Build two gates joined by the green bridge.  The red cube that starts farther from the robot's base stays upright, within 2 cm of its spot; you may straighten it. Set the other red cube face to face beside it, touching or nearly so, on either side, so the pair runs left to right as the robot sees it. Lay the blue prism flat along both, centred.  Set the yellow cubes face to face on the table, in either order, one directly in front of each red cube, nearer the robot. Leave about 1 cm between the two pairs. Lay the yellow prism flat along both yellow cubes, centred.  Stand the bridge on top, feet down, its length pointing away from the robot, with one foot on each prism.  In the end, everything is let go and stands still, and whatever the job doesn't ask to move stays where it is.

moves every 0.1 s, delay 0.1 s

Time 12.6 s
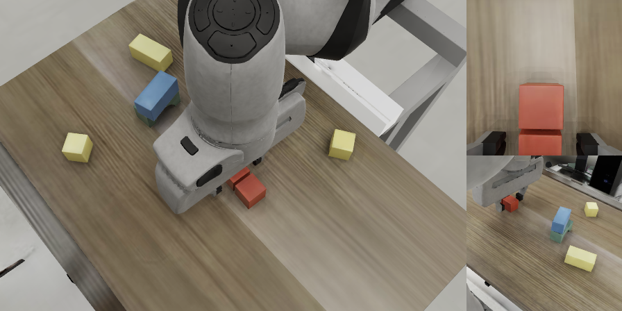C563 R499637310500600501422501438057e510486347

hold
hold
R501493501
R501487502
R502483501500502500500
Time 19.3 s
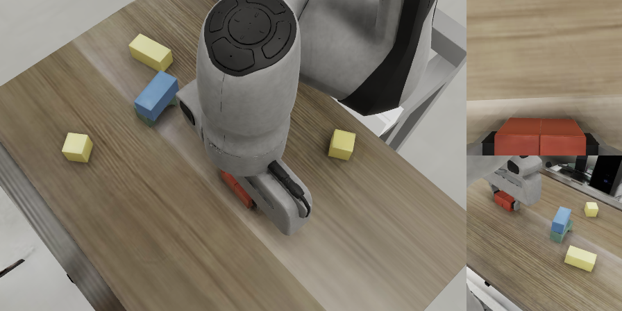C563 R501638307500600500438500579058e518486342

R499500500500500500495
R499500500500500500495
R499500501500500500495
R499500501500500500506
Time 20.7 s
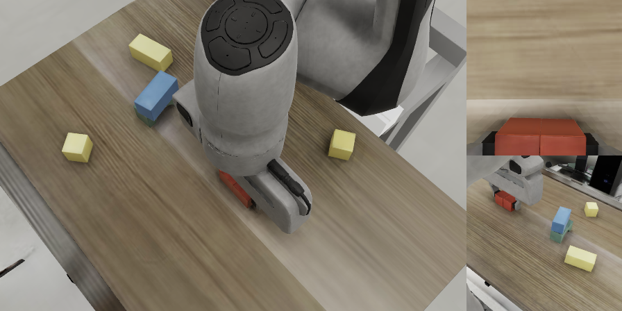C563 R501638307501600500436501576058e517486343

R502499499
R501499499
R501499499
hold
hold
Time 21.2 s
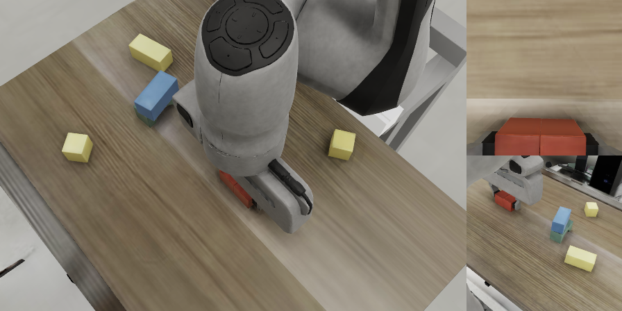C563 R501637307501600500435501576058e517486343

hold
hold
hold
R500499500500501500521
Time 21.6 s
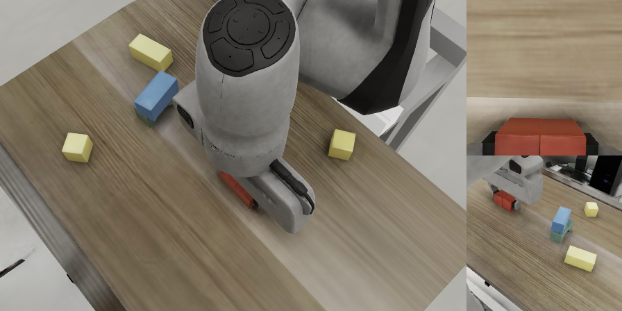C563 R501637307501600500434501575058e517486343

R500499500500501500521
R500499500500501500515
hold
hold
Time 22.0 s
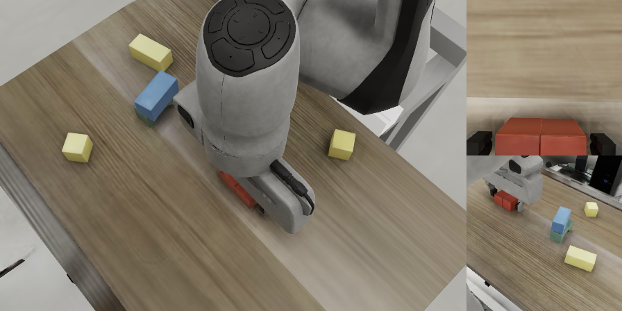C563 R501637307501600500434501575078e517486343

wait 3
R500492501
R500485502
R502479503500498500500
R506474506501496500500
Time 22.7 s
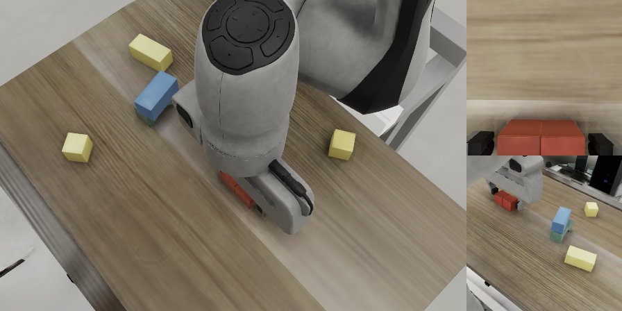C563 R500636306500600499435501576076e518485344

R509472508501494500495
R512471510501493500495
R524472515501489499491
R535473520501484499491
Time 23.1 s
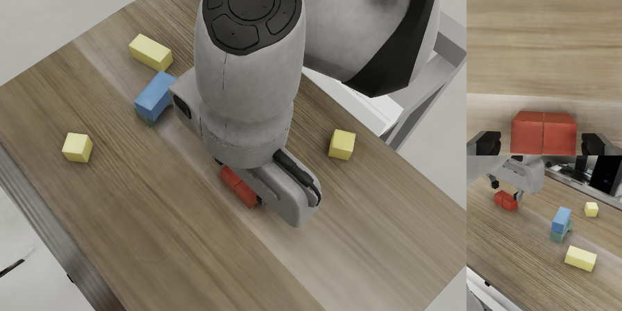C563 R501630306500600499431501572067e521481350

R540477522501482499491
R545481525503480499500
R547486526505479499500
R540490523505482499500
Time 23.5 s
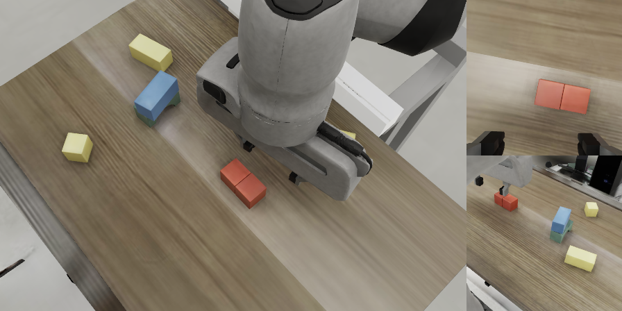C563 R512625310501600501420500560060e526477358

R540493523507483498500
R538496521508485498500
R536498520509485498500
R531500517504486499500
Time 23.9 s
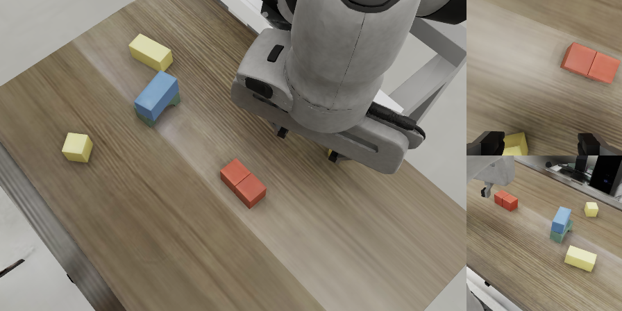C563 R523624315501600507411498546060e530475363

R525501515499487500500
R520502514497489500500
R517501512495490500500
R513501510495493500500
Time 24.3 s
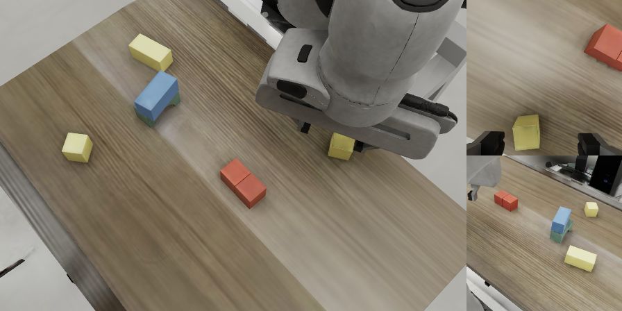C563 R530625317501600508407498537060e532474363

R512501508495494500500
R511503505497494500500
R510503504498496500500
R508503504
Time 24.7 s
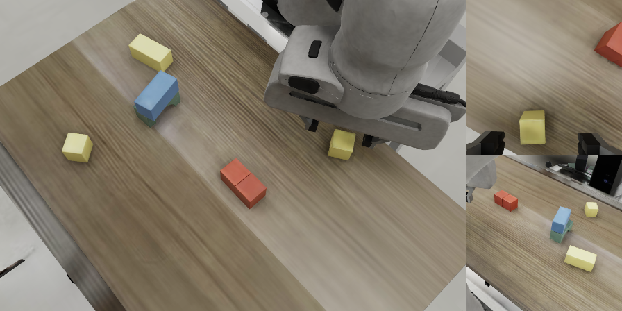C563 R532625318500600505405498531060e533474363

R506503504
R505503504
R505503504
R505503504
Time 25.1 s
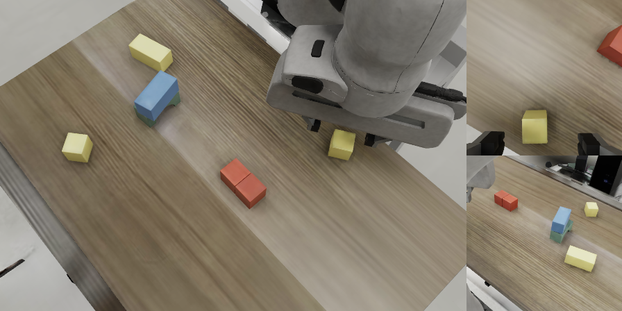C563 R533625318500600505405498530060e533474363

R504502503
R502502501
hold
hold
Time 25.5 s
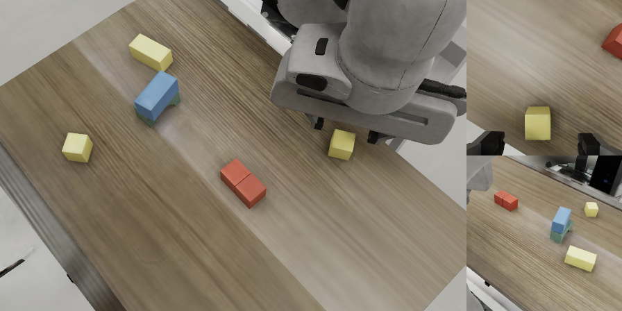C563 R534626320500600505404499529060e533475363

hold
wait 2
R501507499500500499500
R503514498501499498500
R504519499501499497500
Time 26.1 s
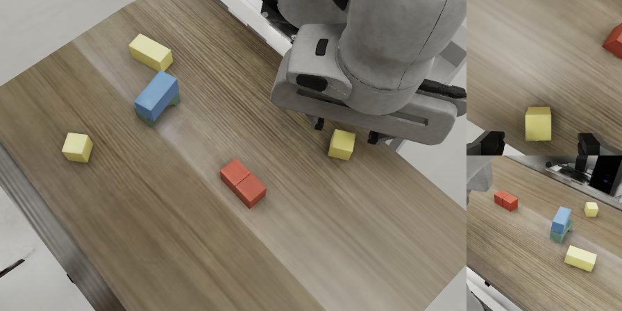C563 R534626320500600504404499529060e533475361

R501520499502498498500
R498519498
R496517497
R495515497
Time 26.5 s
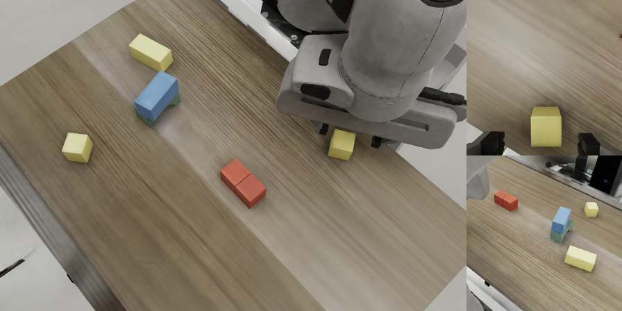C563 R536631320502600505404500529060e533478354

R495512497
R496511498
R496510499
R495507499
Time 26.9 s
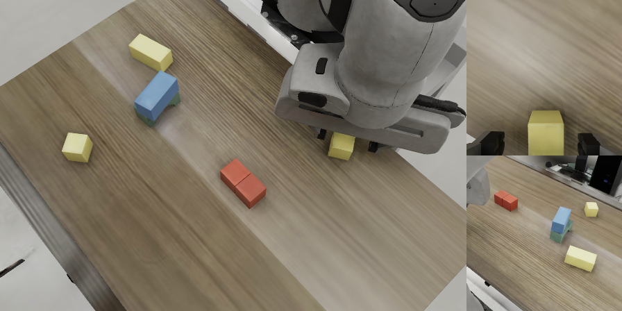C563 R536634320503600506404501529060e532480349

R495505499
R495503498500498500495
R495502497500498500495
R495501497
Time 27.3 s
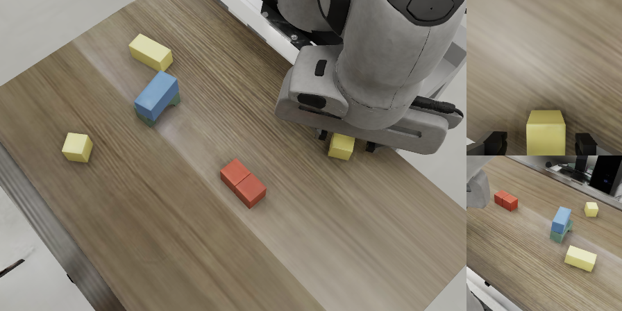C563 R536635321503600506404501529053e532481347

R495501497
R495501498
R495501499
R497501499
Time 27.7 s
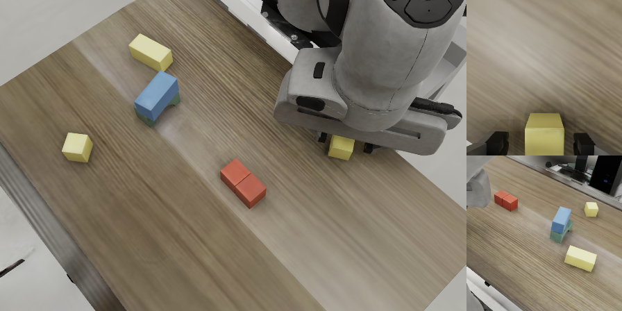C563 R536635320503600506404501528053e532481347

R498500500501500500496
hold
hold
R500500501500501500505
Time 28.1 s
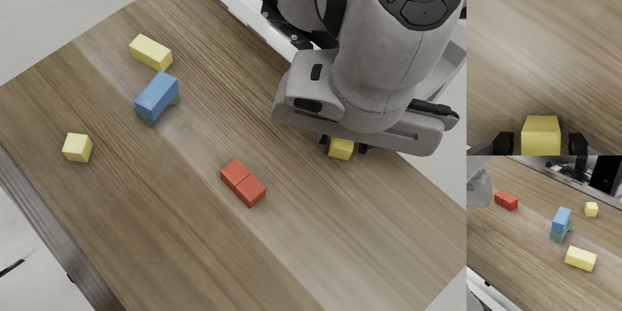C563 R535635320502600506404501527046e532482347

hold
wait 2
R501499501500500500495
R501499501500500500495
R501499501500500500495
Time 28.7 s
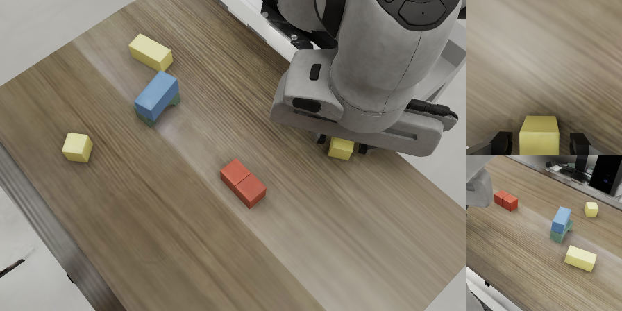C563 R535635320502600506404501528041e532482347

R501499501500500500491
R501499501500500500491
R501499501500500500491
R501500501500500500491
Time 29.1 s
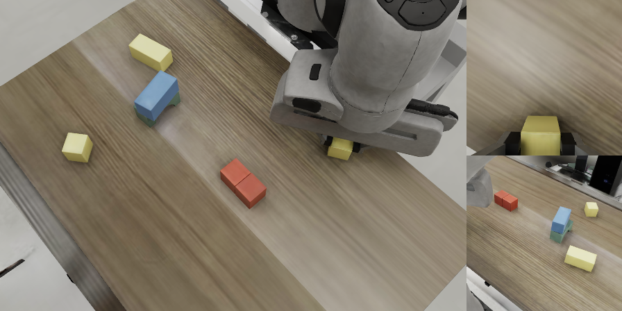C563 R535635320502600506404501528028e532482347

R501500501500500500495
R501500501500500500495
R501500501500500500495
R501500501500500500506
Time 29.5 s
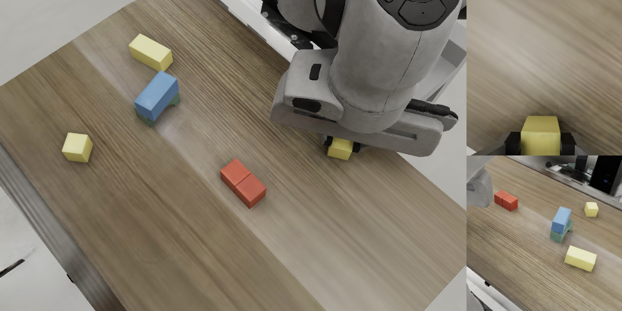C563 R535635320502600506404501528028e532481347

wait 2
R501493502504501500500
R501486503507503500500
R495473503510509501500
R487461498510514501500
R470453494506520502500
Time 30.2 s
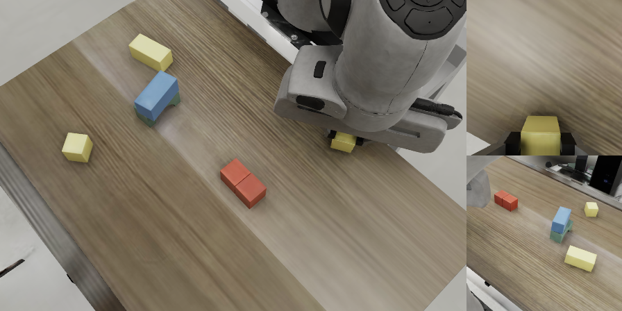C563 R536634323503599514405499532028e531479352

R457450492502523502500
R449457494499523502500
R446465497498522501500
R453475500498518500500
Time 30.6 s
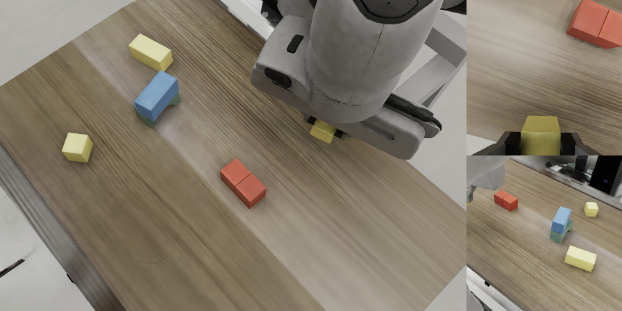C563 R526622320505598516415496552028e532473367

R453481501497518501500
R453485500496519501500
R458487500496517501500
R456489499495518502500
